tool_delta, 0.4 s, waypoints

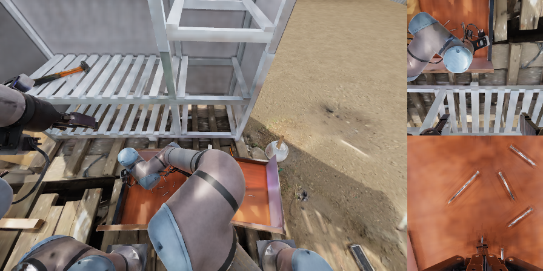R -325 842 305, -6 100 7, -23 6 -97, 1. L -371 344 283, -1 88 47, -100 0 -2, 87. Camera 897, 1 81 59, 100 -1 0

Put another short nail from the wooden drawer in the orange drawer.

R501492479500500500499 L500500500500500500501
